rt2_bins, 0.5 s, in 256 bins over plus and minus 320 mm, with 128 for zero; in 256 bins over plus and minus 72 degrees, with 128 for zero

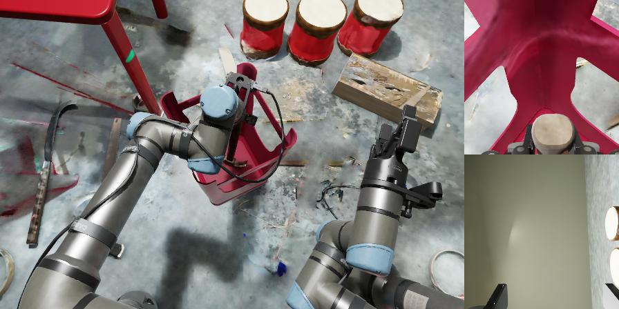R 445 -355 536, 94 -35 6, 6 -2 -100, 88. L 587 -26 280, 40 -18 -90, -42 -91 -1, 33. Camera 150 -4 1080, 36 0 -93, 0 -100 0

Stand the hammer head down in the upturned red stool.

0 128 128 128 128 128 128 0 134 125 126 128 128 128 91
